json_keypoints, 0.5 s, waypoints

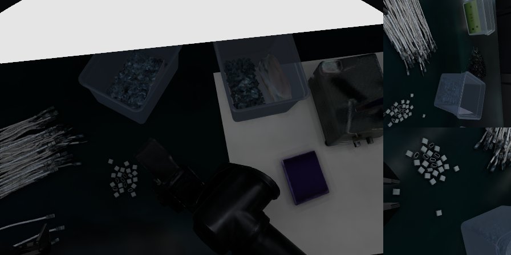R 326 68 47, 38 33 -86, 65 -76 0, 25. L 262 329 177, 81 -20 -55, -25 -97 -1, 107. Camera 160 27 920, 30 -3 -95, -11 -99 0
{"right": {"points": [280.0, 29.3, 151.0, 311.4, 85.7, 47.3, 340.7, 51.1, 47.3]}, "left": {"points": [165.2, 353.4, 243.8, 246.5, 267.7, 177.1, 278.0, 390.3, 177.9]}}

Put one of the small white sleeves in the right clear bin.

{"right": {"points": [289.9, 42.1, 119.1, 321.2, 98.2, 15.4, 349.8, 64.4, 15.2]}}
